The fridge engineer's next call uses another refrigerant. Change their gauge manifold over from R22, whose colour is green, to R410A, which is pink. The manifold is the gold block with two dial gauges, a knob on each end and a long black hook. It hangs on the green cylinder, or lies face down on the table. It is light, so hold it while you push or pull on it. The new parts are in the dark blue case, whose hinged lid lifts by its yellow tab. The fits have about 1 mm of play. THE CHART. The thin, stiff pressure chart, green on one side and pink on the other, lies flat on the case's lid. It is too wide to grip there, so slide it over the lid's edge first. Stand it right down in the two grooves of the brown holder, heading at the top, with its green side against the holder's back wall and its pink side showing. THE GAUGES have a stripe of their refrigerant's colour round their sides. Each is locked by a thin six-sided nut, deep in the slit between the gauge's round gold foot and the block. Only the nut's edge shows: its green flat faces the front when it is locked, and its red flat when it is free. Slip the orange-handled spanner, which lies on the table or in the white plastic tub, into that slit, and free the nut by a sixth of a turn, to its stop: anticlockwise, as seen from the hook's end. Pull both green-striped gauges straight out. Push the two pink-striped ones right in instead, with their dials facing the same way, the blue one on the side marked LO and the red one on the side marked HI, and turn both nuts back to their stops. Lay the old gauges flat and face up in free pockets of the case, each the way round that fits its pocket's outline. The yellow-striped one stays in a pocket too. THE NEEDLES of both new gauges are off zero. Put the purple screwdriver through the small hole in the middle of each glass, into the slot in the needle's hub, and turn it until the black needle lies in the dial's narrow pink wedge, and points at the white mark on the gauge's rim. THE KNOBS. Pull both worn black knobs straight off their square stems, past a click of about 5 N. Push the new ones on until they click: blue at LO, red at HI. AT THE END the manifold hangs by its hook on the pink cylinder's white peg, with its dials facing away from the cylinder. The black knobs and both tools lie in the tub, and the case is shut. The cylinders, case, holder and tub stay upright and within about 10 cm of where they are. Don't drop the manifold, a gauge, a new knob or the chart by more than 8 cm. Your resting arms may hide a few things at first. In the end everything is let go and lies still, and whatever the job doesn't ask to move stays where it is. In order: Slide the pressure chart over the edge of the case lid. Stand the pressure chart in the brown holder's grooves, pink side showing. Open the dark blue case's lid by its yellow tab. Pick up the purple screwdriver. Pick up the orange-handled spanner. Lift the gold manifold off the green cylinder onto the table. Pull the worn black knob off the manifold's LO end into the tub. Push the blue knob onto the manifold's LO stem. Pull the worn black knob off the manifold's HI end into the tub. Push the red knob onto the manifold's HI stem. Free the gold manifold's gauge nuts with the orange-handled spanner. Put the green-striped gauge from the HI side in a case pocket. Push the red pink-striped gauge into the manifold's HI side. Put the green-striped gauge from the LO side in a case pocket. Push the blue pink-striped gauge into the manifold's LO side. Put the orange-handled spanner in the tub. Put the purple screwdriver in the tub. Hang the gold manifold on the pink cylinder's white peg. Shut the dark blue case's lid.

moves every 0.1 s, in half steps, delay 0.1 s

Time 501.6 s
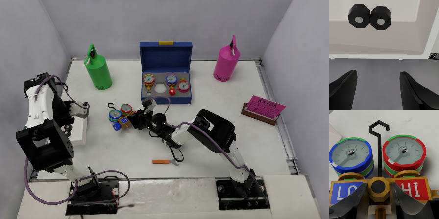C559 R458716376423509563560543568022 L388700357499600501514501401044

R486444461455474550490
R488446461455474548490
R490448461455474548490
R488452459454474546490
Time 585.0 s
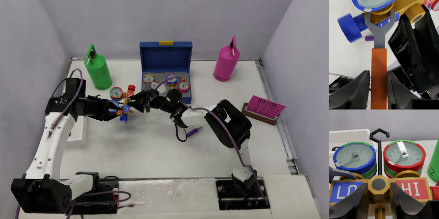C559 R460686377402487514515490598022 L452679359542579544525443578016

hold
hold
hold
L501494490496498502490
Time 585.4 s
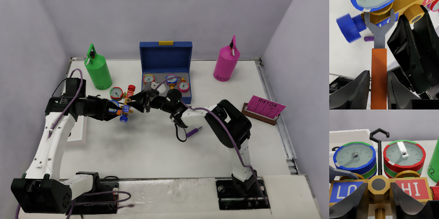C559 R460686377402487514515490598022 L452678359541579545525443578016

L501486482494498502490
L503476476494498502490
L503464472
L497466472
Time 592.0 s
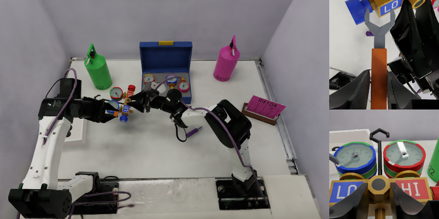C559 R460686377402487514515490598022 L451673354540580545524444580016

hold
L501506510502502498490
L503510520506504496490
L503516524506504496490
L501524528
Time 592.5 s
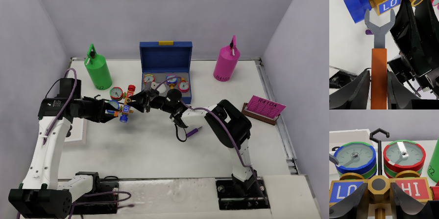C559 R460686377402487514515490598022 L451673354541579545524443579016

L501526522
L499524520
L499522518500498500490
L501522516
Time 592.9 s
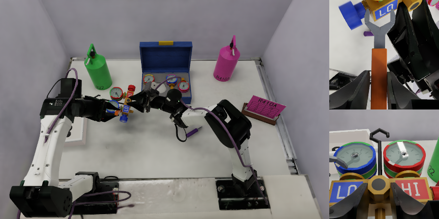C559 R460686377402487514515490598022 L451674356542578546524442578016

L503524514
L505522514
L507522512
L505524514
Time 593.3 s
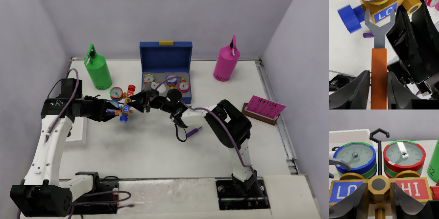C559 R460686377402487514515490598022 L451675357542578546524441577016

L505528514496498500490
L503526514
L501522514
L501520512
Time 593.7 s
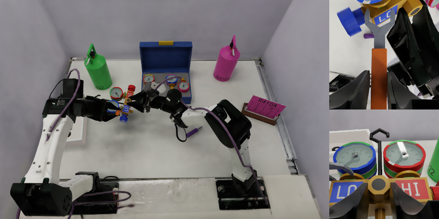C559 R460686377402487514515490598022 L452677357542578546525442577016

L501518510
L502518508
L502518508
L502516508
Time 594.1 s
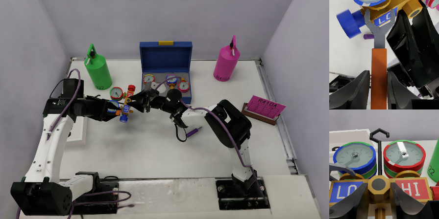C559 R460686377402487514515490598022 L452677358542578545525442577016

L502508506
L500504504
hold
hold
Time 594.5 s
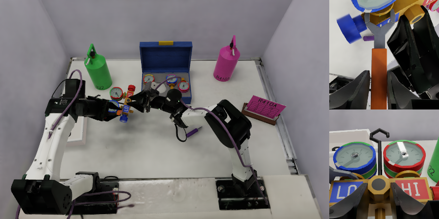C559 R460686377402487514515490598022 L452679359542579545524442578016

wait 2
L500504504
L499508510
L499508510500502500490
L499512514
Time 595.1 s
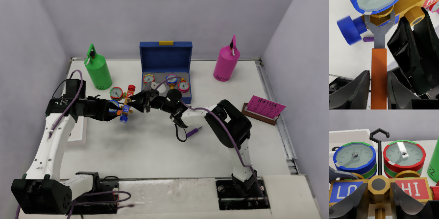C559 R460686377402487514515490598022 L452679359542579545524443578016

L499512514
L499512512
L497512510
L498512508
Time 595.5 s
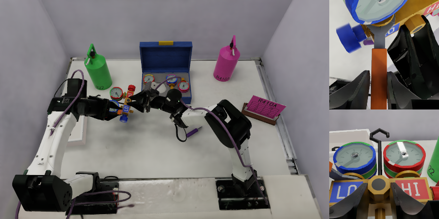C559 R460686377402487514515490598022 L452681361541579545524443579016

L500508506
L500506504
R500498496 L500504502
R500496496 L500504502
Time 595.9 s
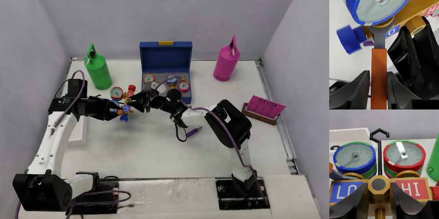C559 R460687377402487515516490598022 L452682361541579545524443578016

R500498496 L500504502
R500498496 L500504502
R500498496 L500504502
R500496496 L500504502
R498496496
R498494498
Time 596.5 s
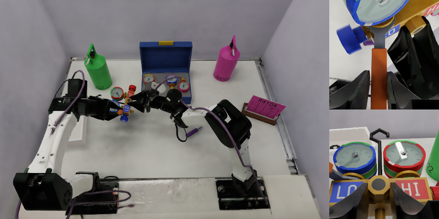C559 R460687378402488515516490598022 L452682361543579545524443578016

R498494496
R498494496
R498494498
R500488494524504497490
R501482490546512494490
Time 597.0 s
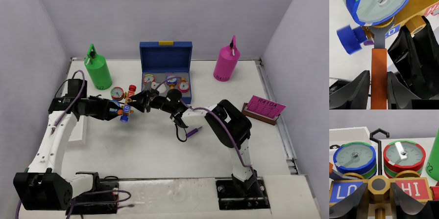C559 R460687378402488515517490598022 L452683361543579545524442578016

R501478484564516493490
R501474478573518492490
R501470476575518492490 L500494500
R499468476579518492490 L500494500
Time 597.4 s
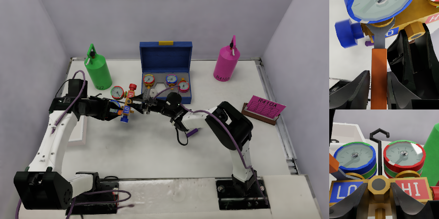C559 R461686376402487517521468592022 L452683362543579544525443578016

R499470474579518492490 L500494500
R499472472581518492490 L500494500
R499472472583518492490 L500494500
R499474472583518492490 L500494500
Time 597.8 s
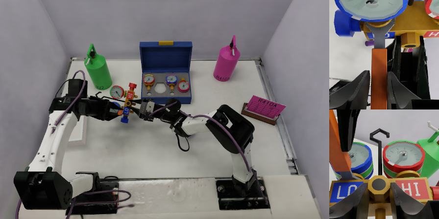C559 R460685372403486519524440577022 L452683362543579544525443578016

R500476470583518492490 L500494500
R500476470583518492490 L500494500
R498482470581518492490 L500496500
R496486468581516490490 L498496500
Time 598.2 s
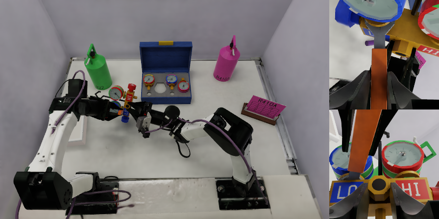C559 R460685368403485521524419553022 L452683361543579544525442578016

R495490474564512493490
R495496480550508495490
R495498484536504496490 L498502502
R495500486528502497490 L498506502
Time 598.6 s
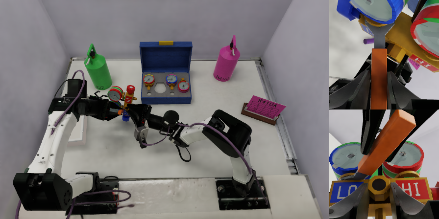C559 R460684365404484522522408532022 L453682361544578545525441577016

R495502488524500499490 L498506500
R495502488520500499490 L496506500
R495502490520500501490 L496506500
R495500490518500501490 L498506500
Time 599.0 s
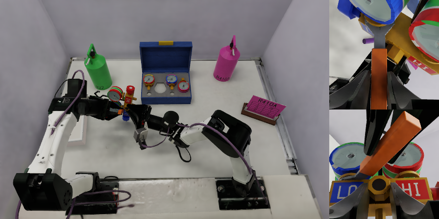C559 R459684365404484522522407528022 L453682361544578545524441577016

R495500490518500501490 L498506500
R495500490516500501490 L498506500
R496498492512500501490 L498504500
R498496492508500500490 L500504500
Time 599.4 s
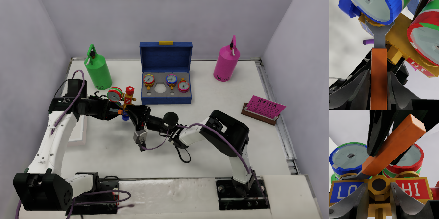C559 R459685365404483521522405524022 L452682361543578545524442578016

R498496494 L500504500
R498496494
R498496494
R498496494 L500504500
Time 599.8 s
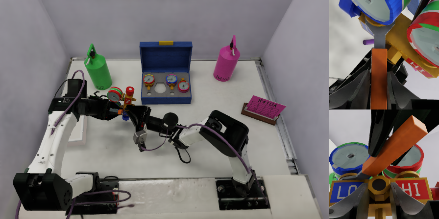C559 R459685365404483522522405522022 L452682361543578545525442578016

R498496496
R498496496
R498496496
R498494496
R498494496
R500498502482494503490
R501500510464490504490
R503498510466492504490
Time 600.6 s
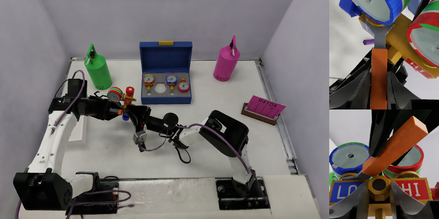C559 R459685365404483522522405522022 L452682361543578544524442578016

R503492510474492505490 L498500500
R503488510480496505490 L500494500506498502490
R505486510482496503490 L502492500506498504490
R505486512484496503490 L506488496506500502490
